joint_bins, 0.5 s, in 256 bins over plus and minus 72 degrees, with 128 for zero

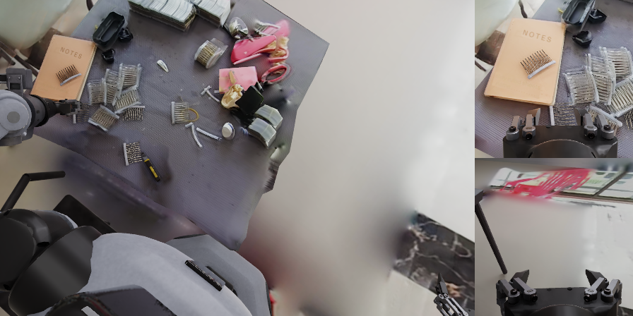R joints -97 44 68 105 34 -32 -46, 417 -448 100, 75 32 -58, 38 -93 -3, 90. L joints 144 -44 -90 -123 -103 35 -35, 215 580 52, 39 27 -88, 57 -82 1, 55. Camera 148 -28 970, 22 16 -96, 59 -80 0

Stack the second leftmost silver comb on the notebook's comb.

128 128 128 128 128 128 128 255 134 132 129 122 114 113 112 157
